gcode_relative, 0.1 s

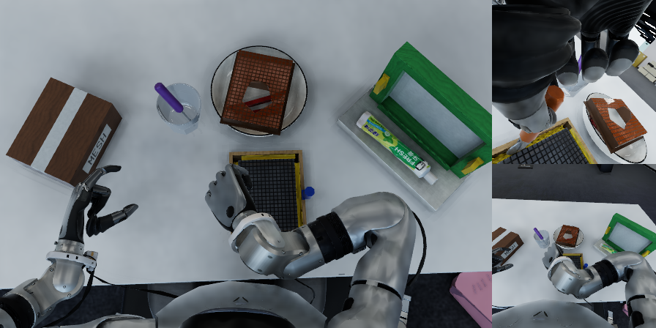R 224 14 117, 24 -18 -95, -65 -76 -2, 16, tips 8 -78 134, 6 -107 134, 13 -74 87, 27 -78 83, 40 -81 75. L 224 196 125, 45 -85 -26, 89 44 11, 56, tips -9 61 136, -10 132 133, 5 79 82, 19 82 79, 34 82 75. Camera 61 -6 947, 25 1 -97, 4 -100 0

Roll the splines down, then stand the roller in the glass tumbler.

T1 G91 G1 X0.0 Y0.0 Z0.0 A0.0 B0.0 C0.0 S0.0
T2 G91 G1 X0.0 Y0.0 Z0.0 A0.0 B0.0 C0.0 S59.7
